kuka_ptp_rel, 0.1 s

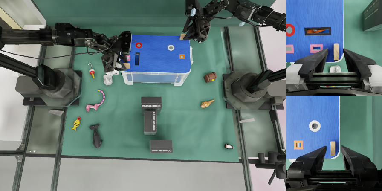R joints -41 -11 24 25 54 -52, 197 -141 199, 1 52 -86, 100 -2 0, 33. L joints 12 -17 34 -9 44 18, 49 117 194, 0 -50 -87, -100 1 -1, 33. Camera -302 24 873, 30 2 -95, 2 -100 -1

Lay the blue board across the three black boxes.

R: PTP_REL {A1 0.13, A2 0.29, A3 0.14, A4 0.08, A5 -0.43, A6 -0.08}
R: GRIP(32.2)
L: PTP_REL {A1 -0.01, A2 0.25, A3 0.07, A4 -0.03, A5 -0.31, A6 0.03}
L: GRIP(31.7)
